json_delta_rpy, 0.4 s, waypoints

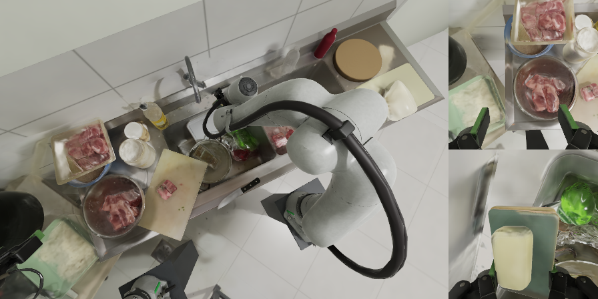R 610 -291 323, 34 12 -93, -87 -33 -36, 60. L 351 435 694, 50 -2 -87, -2 -100 0, 91. Camera 209 -92 1282, 19 -10 -98, -46 -89 0

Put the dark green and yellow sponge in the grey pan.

{"right": {"position": {"x": -111.5, "y": 25.5, "z": -14.5}, "rotation": {"roll": 2.4, "pitch": -0.9, "yaw": 22.7}, "grip": 0.22}}
